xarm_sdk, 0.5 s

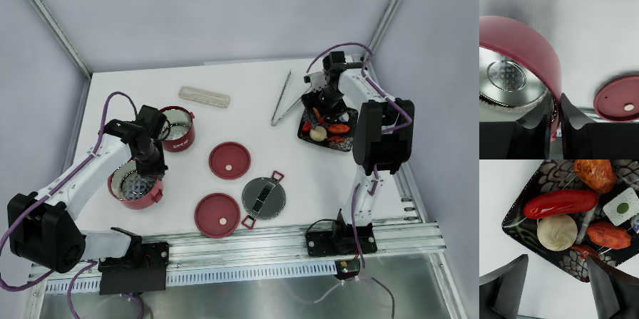R 389 -310 88, 22 7 -97, 32 -95 0, 70. L 211 223 124, 22 6 -97, 13 -99 -3, 10. Camera -151 -8 888, 46 -2 -89, -7 -100 -2
right.set_servo_cartesian([388.9, -310.3, 87.8, 179.9, -13.7, 18.9])
right.set_gripper_position(663)
left.set_servo_cartesian([211.2, 223.4, 123.6, -178.2, -12.9, 7.1])
left.set_gripper_position(92)

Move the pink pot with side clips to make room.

right.set_servo_cartesian([388.9, -310.3, 87.7, 179.9, -13.6, 18.8])
right.set_gripper_position(659)
left.set_servo_cartesian([185.5, 150.3, 99.0, -179.9, -14.6, -22.4])
left.set_gripper_position(0)
